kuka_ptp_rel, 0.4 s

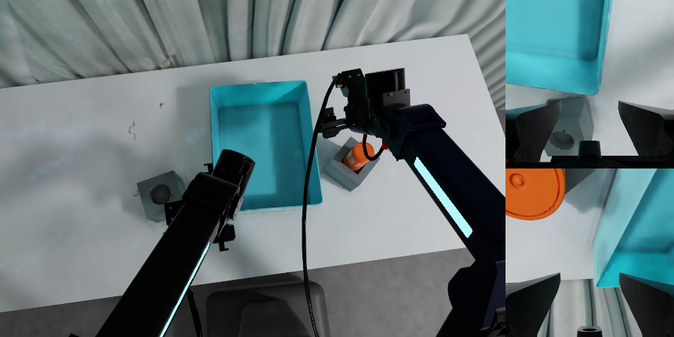R joints 5 126 97 -31 -10 -1, 530 -175 160, 47 22 -85, -19 97 14, 64. L joints -26 114 81 -55 -12 -121, 352 118 135, 12 16 -98, -99 -7 -13, 65. Camera 245 42 827, 26 -2 -96, -9 -100 0

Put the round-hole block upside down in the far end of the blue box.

R: PTP_REL {A1 -7.46, A2 -8.32, A3 -8.60, A4 -3.51, A5 -10.81, A6 -15.03}
R: GRIP(96.6)
L: PTP_REL {A1 11.38, A2 -5.45, A3 -8.00, A4 9.18, A5 9.60, A6 8.60}
L: GRIP(96.1)
